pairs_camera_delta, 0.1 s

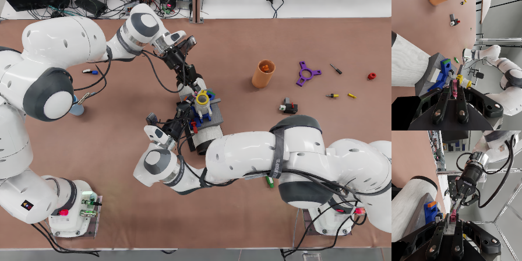R -17 -116 894, 48 -82 31, 0 -35 -94, 19. L 2 -163 908, 61 77 21, 43 -9 -90, 11. Camera 1038, 0 -35 -94

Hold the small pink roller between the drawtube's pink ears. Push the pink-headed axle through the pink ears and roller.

R: rotation rx=+0.0 ry=-0.1 rz=+0.0 grip=-19 | L: position x=-6 y=+8 z=-3 rotation rx=+0.3 ry=+0.1 rz=-0.1 grip=-11
